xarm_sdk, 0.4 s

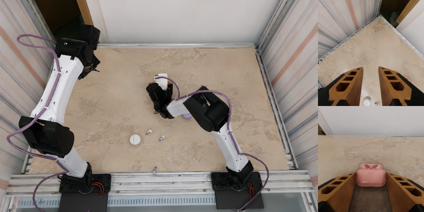R 473 -8 30, 92 -4 -39, -3 -100 2, 60. L 370 300 281, 43 37 -82, 74 -67 9, 27. Camera -177 17 950, 49 -1 -87, -2 -100 1
right.set_servo_cartesian([473.3, -7.6, 30.2, 177.1, -67.2, 0.8])
right.set_gripper_position(549)
left.set_servo_cartesian([369.6, 299.6, 281.2, 174.0, -34.3, 51.0])
left.set_gripper_position(248)

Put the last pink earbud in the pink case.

right.set_servo_cartesian([459.0, -0.7, 26.1, 179.4, -59.6, -0.1])
right.set_gripper_position(168)
left.set_servo_cartesian([369.5, 299.6, 281.2, 173.9, -34.3, 51.1])
left.set_gripper_position(245)
